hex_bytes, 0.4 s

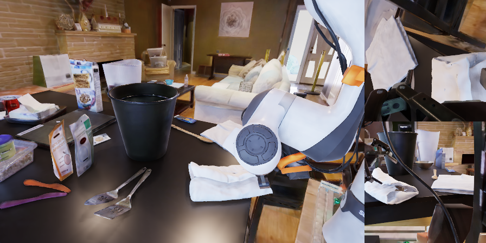R 264 375 526, 39 60 70, 12 72 -69, 89. Camera 481, 1 41 91, 100 -3 0

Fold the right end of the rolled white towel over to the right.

8127F091E800800800008
